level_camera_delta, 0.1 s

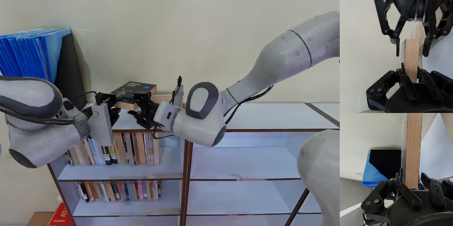R -143 312 598, -83 1 56, 1 100 0, 58. L -180 310 618, 48 0 88, 1 100 0, 28. Camera 715, 0 50 87, 100 -1 0

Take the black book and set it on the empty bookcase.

R500498504500500501460 L500501500500500500472
